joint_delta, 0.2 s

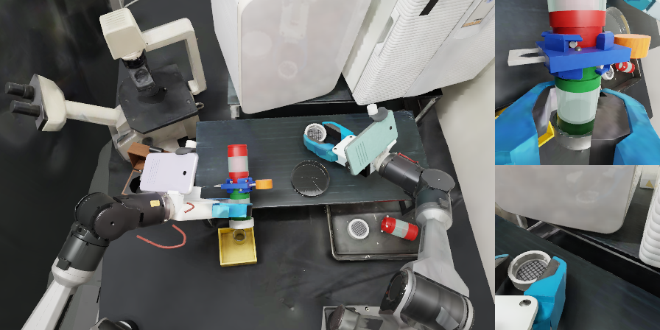R joints -27 94 -60 79 61 28, 453 -243 175, 74 55 -39, 59 -81 -2, 54. L joints -28 83 -86 -29 66 121, 261 -35 207, 26 -70 -66, -29 -71 64, 33. Camera 57 -44 910, 40 -2 -92, -5 -100 0

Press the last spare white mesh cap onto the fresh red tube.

R503465455464519545459 L500500500500500500467
